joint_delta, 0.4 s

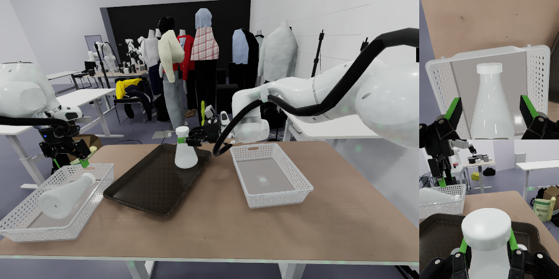R joints 0 49 36 -84 82 133 -127, 660 114 137, 6 99 -11, 100 -6 -1, 49. L joints -5 -6 14 -131 1 127 13, 500 479 117, 2 0 -100, -5 -100 0, 88. Camera -15 -41 496, 88 5 -48, 3 -100 -5

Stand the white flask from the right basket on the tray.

R500498502500501500501460 L500500500500500500500501
